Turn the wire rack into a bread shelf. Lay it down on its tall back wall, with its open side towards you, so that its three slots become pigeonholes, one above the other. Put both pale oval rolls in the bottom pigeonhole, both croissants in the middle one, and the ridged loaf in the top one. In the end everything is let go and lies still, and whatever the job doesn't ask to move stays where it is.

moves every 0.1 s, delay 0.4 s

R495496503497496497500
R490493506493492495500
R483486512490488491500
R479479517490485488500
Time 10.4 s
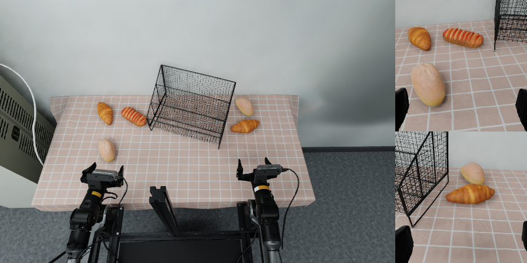C560 R560718343497529596600494505100 L420718337509537593599505488100

R475479523490483486500
R473481526490482486500
R471483529490483486500
R469485531490483486500
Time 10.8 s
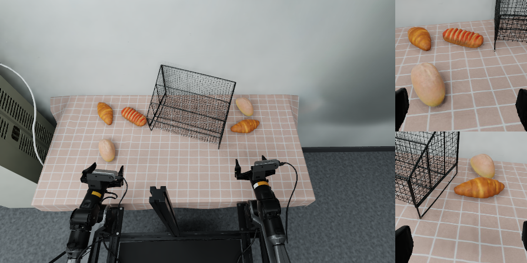C560 R556717344490539591598491515100 L420718337509537593599505488100

R478490522493489489500
R478494521493490490500
R476495523491490489500
R478495522492491490500
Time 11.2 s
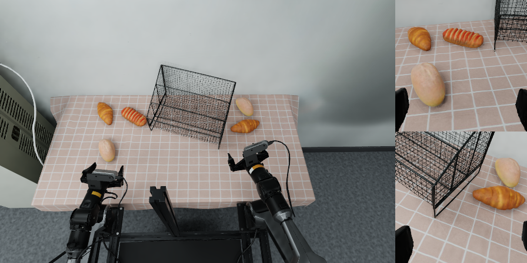C560 R547712352479553582591480536100 L420718337509537593599505488100

R475495523493490489500
R472496524492489487500
R473496523493490487500
R471497524493490487500
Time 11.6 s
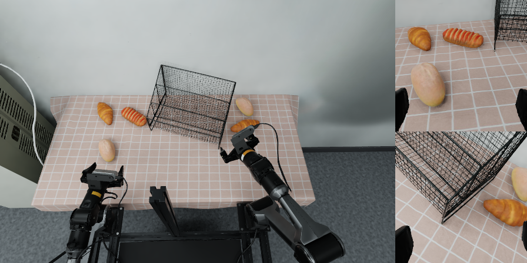C560 R539709359476563574583474549100 L420718337509537593599505488100

R469498524493490486500
R470499524493491486500
R469500524493491486500
R468500524493491485500
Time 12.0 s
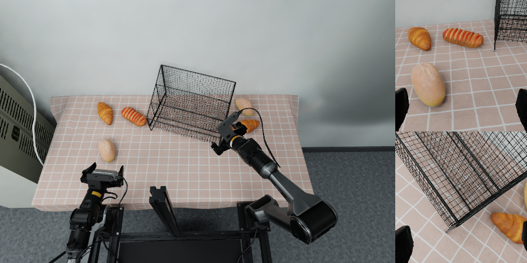C560 R530708366477573565574469560100 L420719337509537593599505488100

R468501523494491486500
R468502522494491485500
R467503522494491485500
R469504521494491485500
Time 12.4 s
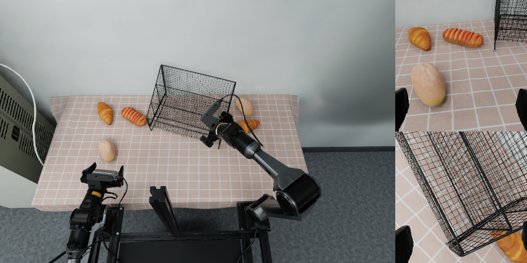C560 R519708374482581556563465570100 L420719337509537593599505488100

R481503513496494490500
R485504511496495491500
R486505510497495492500
R485505511497495492500
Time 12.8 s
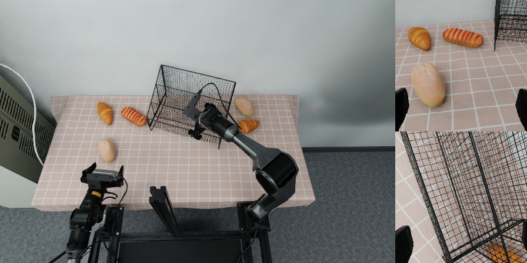C560 R507709382489586549550462578100 L420719337509537593599505488100

R487505509497495492500
R490503507497496493500
R493502505498497495500
R494502504499497496500
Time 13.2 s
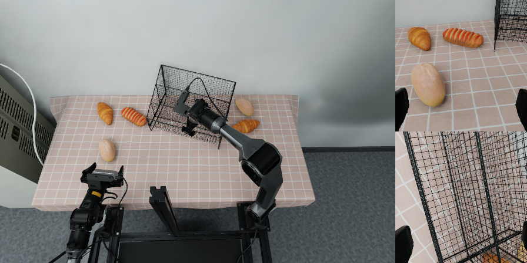C560 R501710386494589545542461582100 L420719337509537593599505488100

R494503504499497496500
R493503504499497496500
R494503505498498495500
R495503504499498496500
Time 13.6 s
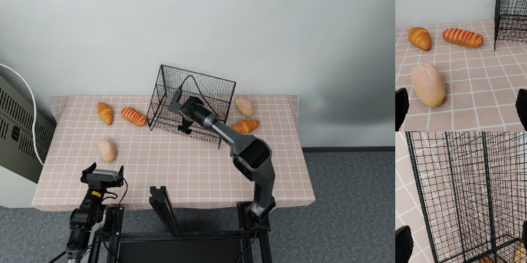C560 R497712388498591542537461585100 L420719337509537593599505488100

R498501502499498497500
hold
hold
hold
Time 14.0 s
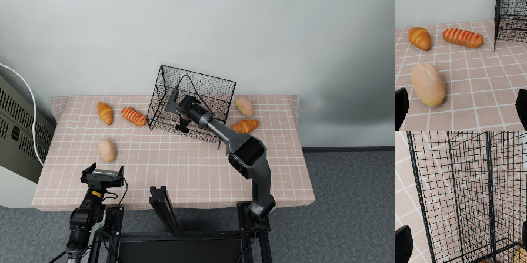C560 R495713389500591541534462586100 L420719337509537593599505488100

hold
hold
hold
hold
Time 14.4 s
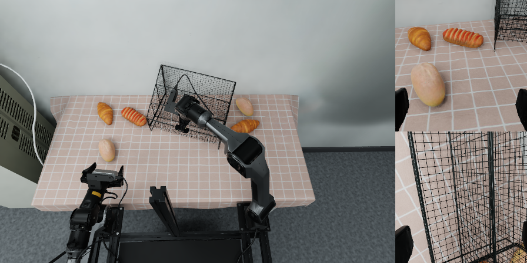C560 R495713389501592540532462587100 L420719337509537593599505488100

R498506502497500501500
R496512503493499502500
R494523504489499504500
R494532504486499505500
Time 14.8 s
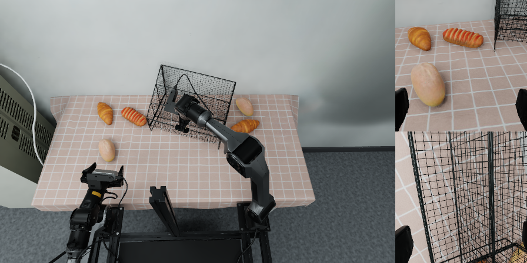C560 R495713389501592540532462587100 L420719337509537593599505488100

R496536504486499505500
R497536504487499504500
R498528503491500504500
R498520502494500504500
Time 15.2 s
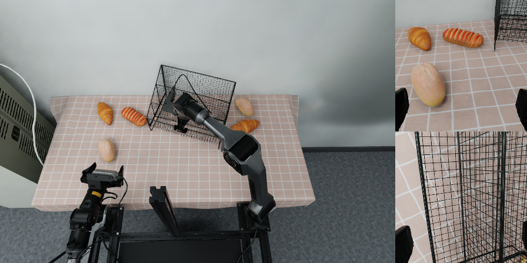C560 R492718390499594533530469590100 L420719337509537593599505488100

R499510502497500503500
R499504503
R500502503500501502460
R500500503500502502460
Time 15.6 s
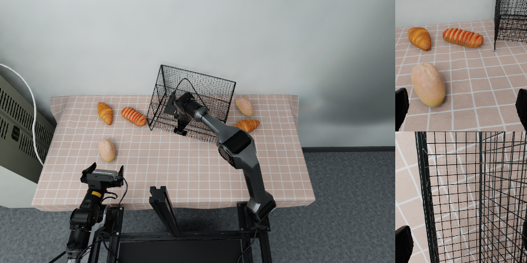C560 R491729390496598520529482594100 L420719337509537593599505488100

R500500503500502502460
R500501501499501502460
R499501500500501501460
R500501501500501501460
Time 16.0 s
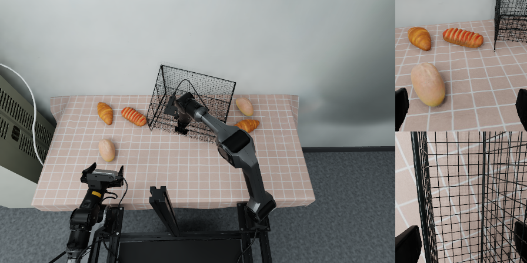C560 R491731391495598518529484594080 L420719337509537593599505488100

R497487496503502501490 L498497504496498498500
R495473491506502501490 L496494509492496497500
R496474492505503502490 L497492509494497497500
R501467488507504501460 L497488514495496496500
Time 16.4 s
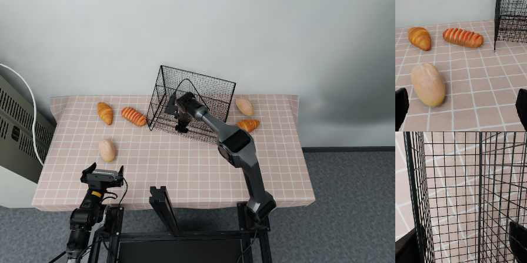C560 R491731391494598518529484595075 L420719337509537593599505488100

R507458484510504500460 L497488518493494496500
R510451482512505499460 L498487520491494495500
R519456482512507498460 L500488524491493496500
R527465481510509498490 L501491527491492496500
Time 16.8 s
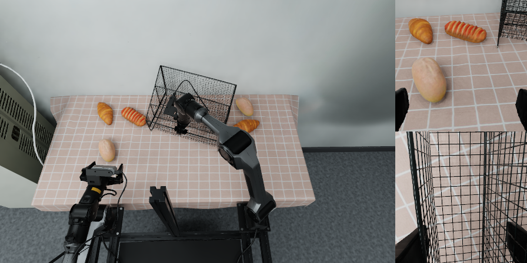C560 R491729387495598518532485594070 L419718339507544590600502491100

R533475481508511497490 L503492529491491496500
R535481481506514498490 L508494535491489496500
R535483483506516500490 L511496540490486497500
R528483489506513501490 L508498533492487498500
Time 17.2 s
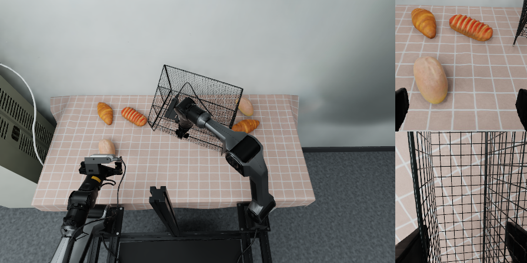C560 R495722379500597522538479590070 L418716345503554584600497498100

R520481494506513503490 L509501533493487499500
R516479497507513505490 L511505534493486499500
R515478499507513505490 L513505535494486499500
R513477500507513507490 L515507535495485500500
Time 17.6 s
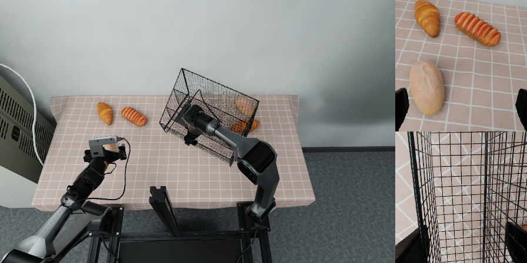C560 R506721371507597522552478582070 L420714356496563578599493510100

R510476501506513508490 L516510535495484501500
R508476501506513508490 L517511535496483502500
R506475502506513509490 L517513534497483503500
R505475501505513509490 L518514534498482503500
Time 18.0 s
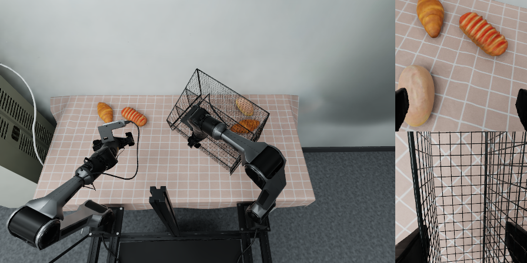C560 R511719367507597522565479573070 L424716367487570571597493524100

R505475502505512509490 L519514532499483503500
R505475501505512509490 L518516532499483503500
R505474501505512510490 L518518531499482503500
R504474502504511509490 L517518528499483503500
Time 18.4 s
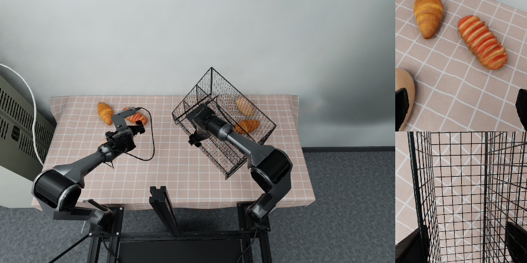C560 R512715366503597523578484561070 L431720380475573564591495541100

R504479503504508506490 L511513517499487502500
R504479503504506506490 L507512513499489502500
R503478504505505506490 L505511512500489502500
R503477504505505506490 L506512512500490502500
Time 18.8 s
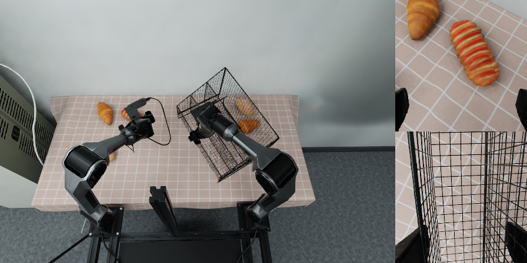C560 R512711365496597524587492548069 L437726392462573557582498556100

R503478504505505505490 L505511509499491502500
R503479504505504504490 L504509507499492502500
R503480505505502503490 L503507504499494502500
R503480505505501503490 L502506503500494501500
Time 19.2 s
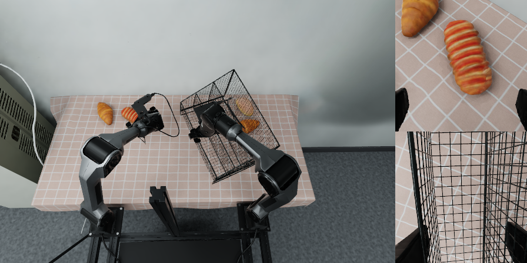C560 R512709364493597523592498540069 L440730398455572553576500565100

R503480505505501503490 L502506503500495501500
R502479505505502504490 L502506503500494501500
R502479505505502504490 L501506503499494502500
R502480505505502503490 L500506502499495502500
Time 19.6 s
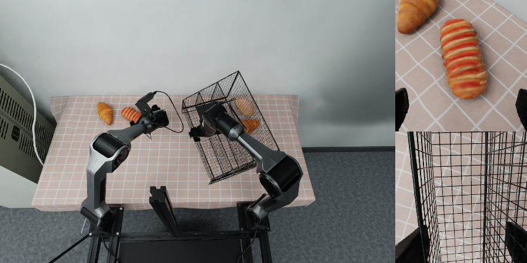C560 R512708364491597523594501535069 L441733401451572549571501570100

R503481505506500502490 L499504499499496501500
R503481505506499501490 L499502498
R503482505506499501490 L499501497
R503483505505499501490 L498501497
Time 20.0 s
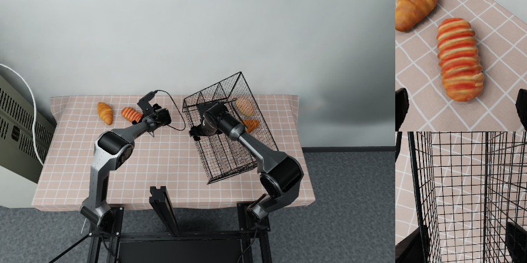C560 R512707364489597523595504532069 L442734404449572547568501573100

R503486504505499501490 L498501497
R503491503503499500490 L499501498
R502496502
R501498502
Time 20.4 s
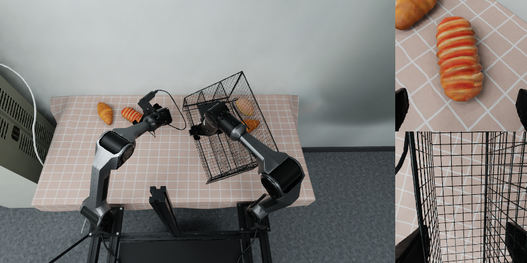C560 R512705364487596524595505531069 L442735404448572547568501574100

hold
hold
hold
hold
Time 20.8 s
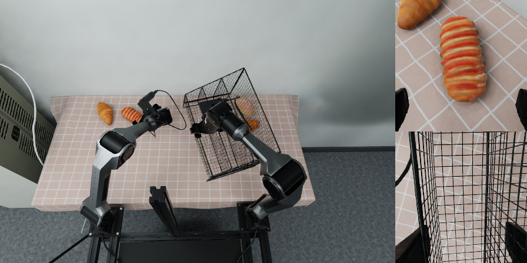C560 R513703365487595527595504532068 L442735403447572545566502575100

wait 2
R499496500500504503490 L495510506
R499491500499508507490 L490520512
R498485500498513513490 L484528518
R497480499497516517490 L480531523501499500500
R497479500496517519490 L480526523
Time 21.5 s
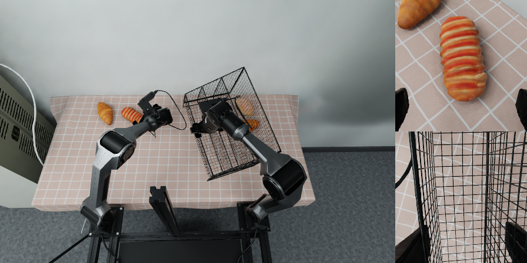C560 R513702366487595527595504532068 L442735403447572545566502575100

R496479501495517520490 L482522521
R498481504494517520490 L486516517
R499483506494516521490 L488513516
R501485510493516521490 L492507512502502499460
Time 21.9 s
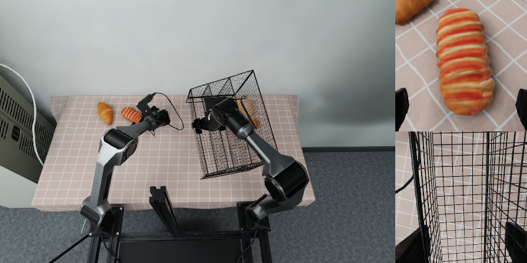C560 R513698366480594528597515519068 L437745407445572543565503576100

R503486514493515522490 L496502508502502499460
R507487518494515523490 L498499506501502500460
R509489521495514523490 L498499504501502500460
R514490524497513523490 L498499504501502500460
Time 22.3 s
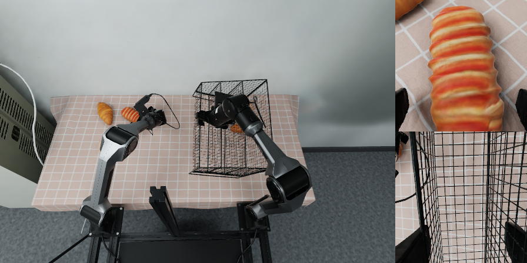C560 R515693369467590527594534500067 L433751411445572543564503577092

R518490526498513524490 L498499504501501500460
R520486522501513524490 L497485502501502500460
R521482518503513523490 L495470500500502500490
R512484511503510518490 L496470500
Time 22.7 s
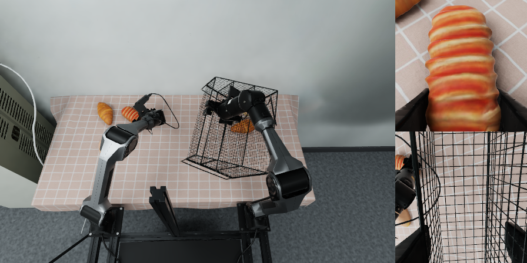C560 R520689375453584529583553482067 L432752412446572544564502576057

R505481506504509516490 L487469496500503500490
R499478504506509515490 L476471491499503500490
R498476504506511516490 L469469488499503500490
R497480504505509514490 L477476492499503499490
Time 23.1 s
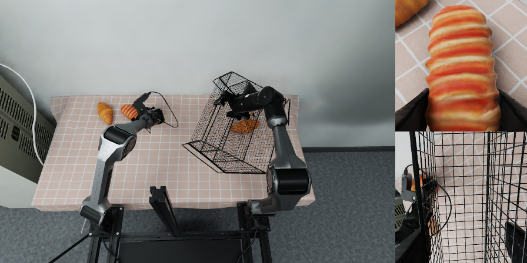C560 R529686382442573536568568472067 L432747413447571546566502575056

R491485509505510513490 L477478492500504499490
R485489513505511513490 L474478490500505499490
R481490517506513514490 L468476488500505499490
R483490513504511513490 L476480492500504500490
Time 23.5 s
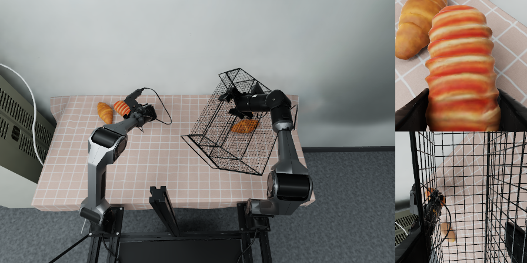C560 R531681383438564545558576471067 L425738410448572547568502573056

R479493517504513513490 L476480492500505500490
R475497522505515514490 L473479490500505500490
R474499523505516514490 L473480490501506500490
R473502526505518514490 L477482491501504500490
